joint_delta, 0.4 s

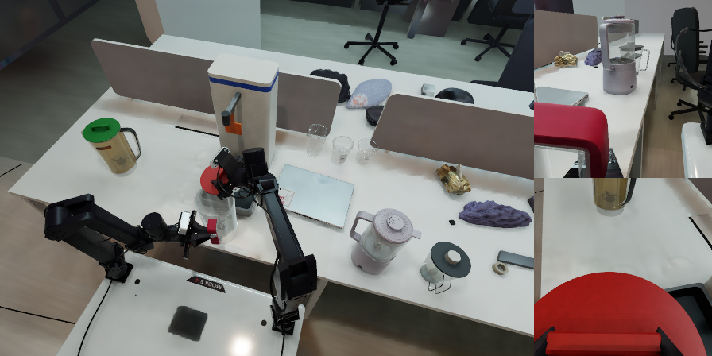R joints 32 86 85 -34 -34 -28, 310 5 299, 25 84 -48, 97 -25 6, 66. L joints -53 81 11 74 24 2, 161 -11 174, 25 -97 6, -97 -25 -2, 12. Camera -210 -290 1056, 58 15 -80, 27 -96 1

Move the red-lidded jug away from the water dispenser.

R510491485433455455458 L500500500500502502488
